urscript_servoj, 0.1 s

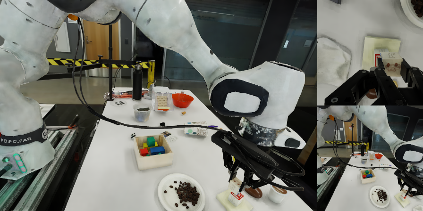R joints -13 38 -7 -91 6 130 -46, 664 -226 89, 1 0 -100, -41 91 0, 30. Camera 351 -505 463, 18 90 -40, 98 -16 9
servoj([-0.2262, 0.6673, -0.1238, -1.5833, 0.1064, 2.2714, -0.7966])
rq_move(169)

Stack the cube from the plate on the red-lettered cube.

servoj([-0.2333, 0.7192, -0.1175, -1.5086, 0.1027, 2.2392, -0.8167])
rq_move(254)
